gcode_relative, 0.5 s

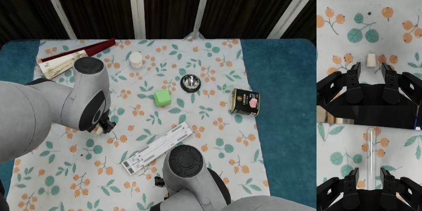R 268 -82 41, -7 -2 -100, -11 99 -1, 41. L 457 190 38, -17 11 -98, 57 82 -1, 41. Camera 220 -16 825, 38 0 -92, 3 -100 1

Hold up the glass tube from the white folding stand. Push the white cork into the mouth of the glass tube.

T1 G91 G1 X0.4 Y0.1 Z-11.5 A-0.1 B-0.3 C0.0 S41.3
T2 G91 G1 X-0.3 Y0.4 Z-11.1 A0.0 B0.0 C-0.1 S41.0
